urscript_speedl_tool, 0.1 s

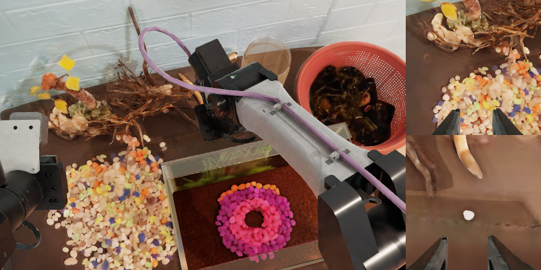R 33 684 305, -8 97 21, 95 1 31, 27. L -237 538 175, 0 77 64, 100 -1 2, 21. Camera 754, 0 92 38, 100 0 0

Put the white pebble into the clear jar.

speedl(in_tool([0.002, 0.000, -0.004, 0.00, 0.00, 0.00]), a=5) # right
rq_move(180) # right
speedl(in_tool([0.000, -0.008, -0.003, 0.01, 0.02, -0.02]), a=5) # left
rq_move(192) # left
